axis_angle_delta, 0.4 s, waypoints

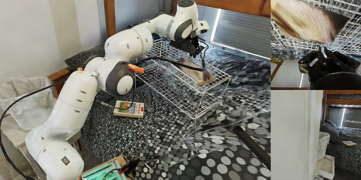R 812 251 401, 43 13 -89, -29 96 0, 20. Camera 67 -483 923, 36 70 -61, 89 -46 0

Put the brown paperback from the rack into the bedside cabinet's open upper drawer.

position: 1.4 -2.8 -1.2; rotation: -0.02 -0.17 -0.99 5.4; gripper: 7.8
